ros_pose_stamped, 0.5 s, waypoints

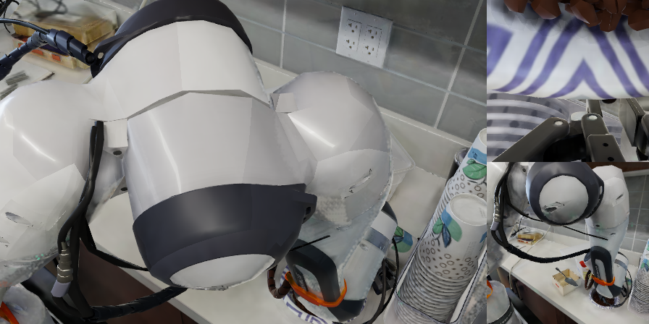R 531 -305 15, 46 -44 -77, 69 72 0, 19. Camera -32 -404 797, 56 45 -70, 63 -78 0
pose: {position: {x: 0.5312, y: -0.3050, z: 0.0153}, orientation: {x: 0.352, y: 0.874, z: -0.125, w: 0.312}}
gripper: {position: 0.0194}

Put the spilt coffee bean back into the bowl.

pose: {position: {x: 0.5175, y: -0.2941, z: 0.0304}, orientation: {x: 0.352, y: 0.874, z: -0.125, w: 0.310}}
gripper: {position: 0.0000}
